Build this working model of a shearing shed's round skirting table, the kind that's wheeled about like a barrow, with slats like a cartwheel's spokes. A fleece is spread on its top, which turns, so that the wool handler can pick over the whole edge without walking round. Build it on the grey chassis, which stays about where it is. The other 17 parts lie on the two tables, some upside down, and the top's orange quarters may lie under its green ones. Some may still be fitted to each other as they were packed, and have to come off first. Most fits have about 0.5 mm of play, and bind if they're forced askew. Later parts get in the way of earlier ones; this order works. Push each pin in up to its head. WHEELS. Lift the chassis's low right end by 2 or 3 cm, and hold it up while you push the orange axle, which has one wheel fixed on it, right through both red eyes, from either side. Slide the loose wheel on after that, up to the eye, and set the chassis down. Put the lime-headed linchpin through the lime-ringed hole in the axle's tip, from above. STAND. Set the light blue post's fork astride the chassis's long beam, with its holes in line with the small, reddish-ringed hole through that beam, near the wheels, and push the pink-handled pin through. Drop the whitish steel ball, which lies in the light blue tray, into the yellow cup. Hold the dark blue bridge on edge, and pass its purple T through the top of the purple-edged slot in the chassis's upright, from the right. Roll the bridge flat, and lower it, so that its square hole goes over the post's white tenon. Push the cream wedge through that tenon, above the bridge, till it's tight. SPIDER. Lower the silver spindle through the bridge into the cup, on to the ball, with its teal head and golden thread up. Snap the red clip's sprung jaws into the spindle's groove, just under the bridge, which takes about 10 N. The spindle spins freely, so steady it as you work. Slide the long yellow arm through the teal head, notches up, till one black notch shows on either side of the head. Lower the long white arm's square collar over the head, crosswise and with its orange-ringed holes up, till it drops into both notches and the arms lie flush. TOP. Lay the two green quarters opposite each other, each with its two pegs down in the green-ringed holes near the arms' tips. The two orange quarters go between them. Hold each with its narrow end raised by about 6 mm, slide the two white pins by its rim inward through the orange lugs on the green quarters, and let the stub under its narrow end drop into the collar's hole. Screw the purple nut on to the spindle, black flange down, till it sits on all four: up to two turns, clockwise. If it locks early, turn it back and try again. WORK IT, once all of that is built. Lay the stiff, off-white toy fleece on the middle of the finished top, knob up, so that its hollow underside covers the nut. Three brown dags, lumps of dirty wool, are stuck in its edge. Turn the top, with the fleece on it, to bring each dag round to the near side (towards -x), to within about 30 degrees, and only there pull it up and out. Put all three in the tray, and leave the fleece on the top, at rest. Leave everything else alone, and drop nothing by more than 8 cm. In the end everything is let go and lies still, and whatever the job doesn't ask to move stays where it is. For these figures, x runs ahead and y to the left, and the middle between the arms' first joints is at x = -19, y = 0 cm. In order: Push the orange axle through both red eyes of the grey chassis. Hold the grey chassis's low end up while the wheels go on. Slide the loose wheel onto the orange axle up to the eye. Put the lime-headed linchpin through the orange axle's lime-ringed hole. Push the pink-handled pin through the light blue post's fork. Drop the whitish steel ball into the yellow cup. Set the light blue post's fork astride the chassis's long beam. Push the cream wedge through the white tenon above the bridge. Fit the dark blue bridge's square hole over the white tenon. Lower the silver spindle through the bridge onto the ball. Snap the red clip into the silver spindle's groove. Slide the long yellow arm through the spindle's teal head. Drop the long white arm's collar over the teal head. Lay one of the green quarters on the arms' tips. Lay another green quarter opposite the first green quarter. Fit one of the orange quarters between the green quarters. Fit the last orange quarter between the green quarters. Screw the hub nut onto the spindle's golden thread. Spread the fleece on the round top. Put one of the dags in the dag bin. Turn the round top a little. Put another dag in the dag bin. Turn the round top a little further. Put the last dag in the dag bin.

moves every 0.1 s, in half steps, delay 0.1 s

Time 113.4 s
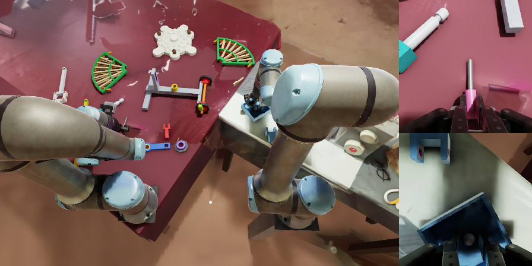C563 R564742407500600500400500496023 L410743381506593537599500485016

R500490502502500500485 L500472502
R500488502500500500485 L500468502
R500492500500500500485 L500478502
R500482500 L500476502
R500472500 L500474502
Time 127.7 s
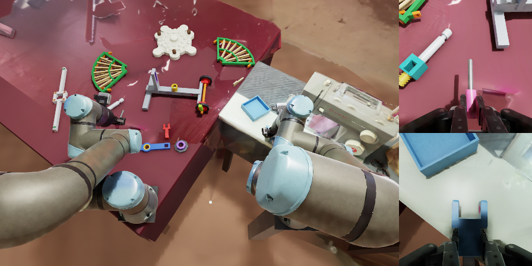C563 R578739368500599517600499504029 L410729381506593537599500485015

R500466500
R500478500
R500478502
R500476500
R500466500
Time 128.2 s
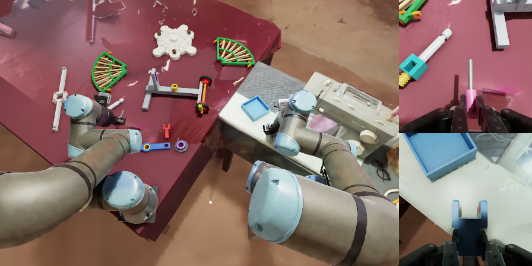C563 R578733368500599517600499504029 L410729381506593537599500485015

R500478500
R500490500
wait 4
R500496508
R498486526500502500490
R491476553498506500490
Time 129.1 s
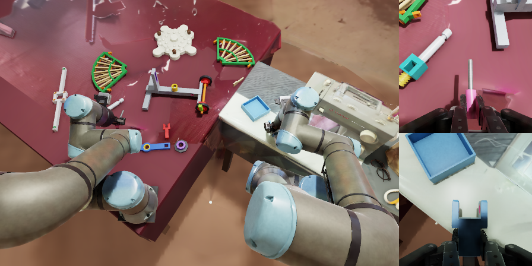C563 R578729369500599517600499504029 L410729381506593537599500485015

R481466581498510500490
R466466608498512498490
R448470631498514498490
R425484649498516498490
R403500656498516500490
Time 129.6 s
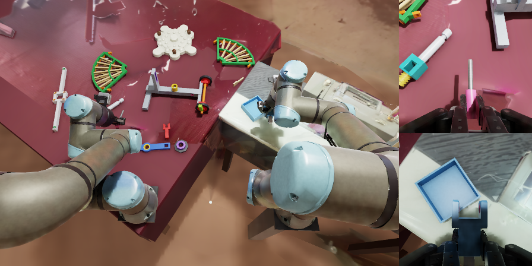C563 R571722391502599515600498495029 L410729381506593537599500485015

R379518653500516500490
R362536644502516498490
R351550627502516498490
R352560603502514498490
R364560578502510500490
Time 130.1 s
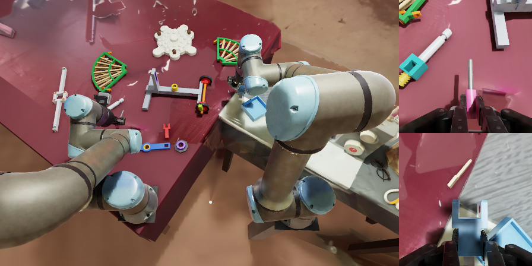C563 R542728423505599515598498483029 L410729381506593537599500485015

R391552552502508500490
R432534530
R469516512
R492504502
hold
